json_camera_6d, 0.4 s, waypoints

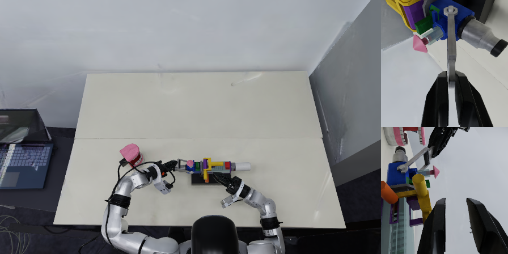R 95 180 987, -87 -49 11, 11 -39 -92, 22. L -64 142 1030, 68 -21 70, -61 36 70, 6. Camera 1138, -1 -45 -89
{"right": {"position": [0.095, 0.180, 0.987], "rotation": [-0.489, 0.782, -0.387, 0.105, -0.388, -0.916], "gripper": 0.022}, "left": {"position": [-0.064, 0.142, 1.030], "rotation": [0.402, 0.909, -0.111, -0.615, 0.357, 0.703], "gripper": 0.006}}

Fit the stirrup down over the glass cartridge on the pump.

{"right": {"position": [0.095, 0.180, 0.987], "rotation": [-0.490, 0.782, -0.386, 0.104, -0.387, -0.916], "gripper": 0.021}, "left": {"position": [-0.058, 0.140, 1.024], "rotation": [0.367, 0.928, -0.071, -0.694, 0.324, 0.643], "gripper": 0.001}}
